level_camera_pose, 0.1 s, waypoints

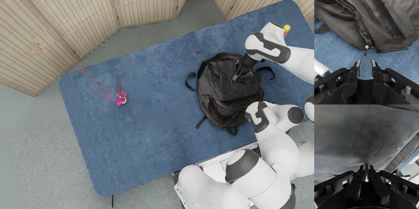R 426 1286 361, -34 79 -51, 56 -27 -78, 1. L 565 1288 157, 6 99 13, 43 -14 89, 22. Camera 1383, 0 99 16, 100 0 0
R606822340466579449556473422001 L641822289506599513543486589022

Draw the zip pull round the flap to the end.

R606829341466579449557474422000 L641822289506599513542486590022
